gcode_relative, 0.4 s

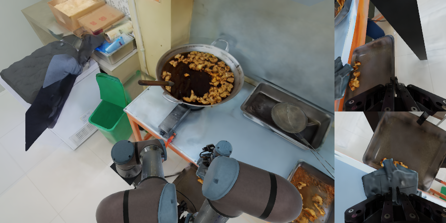R 302 -72 43, -1 -1 -100, -41 91 -1, 13. L 33 -74 -34, 52 -27 -81, -84 2 -54, 4. Camera -119 -67 1189, 42 34 -84, 63 -78 0

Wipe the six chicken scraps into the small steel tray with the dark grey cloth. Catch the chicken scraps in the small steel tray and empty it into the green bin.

T1 G91 G1 X61.1 Y-27.9 Z-0.1 A-0.2 B0.0 C-1.5 S0.1
T2 G91 G1 X0.0 Y0.0 Z0.0 A0.0 B0.0 C0.0 S0.2
